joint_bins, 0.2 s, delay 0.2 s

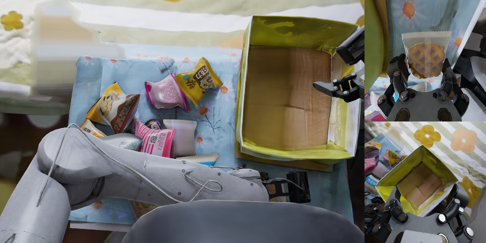R joints -73 -46 89 -108 -33 -29 65, 468 -251 243, 53 52 -67, 71 -71 1, 121. L joints 29 -92 15 -85 33 16 -58, 194 -147 29, 2 -28 -96, -98 -18 3, 84. Camera 198 33 1054, 16 1 -99, 7 -100 0

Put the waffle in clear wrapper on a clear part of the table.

128 128 128 128 128 128 128 255 129 127 129 131 129 127 130 169
